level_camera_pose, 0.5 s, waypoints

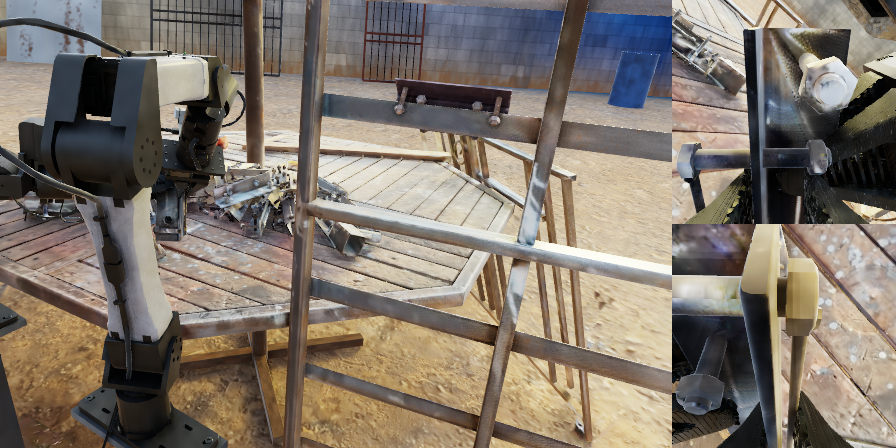R -253 309 815, -35 85 40, 90 19 39, 10. L -286 304 818, 92 12 38, 37 -62 -69, 26. Camera 519, 2 40 92, 100 -6 0
R437577454465585540590519539010 L429576455592512538537438431026

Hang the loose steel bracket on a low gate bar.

R440577452469585543591513540000 L417579453591517539541440431026
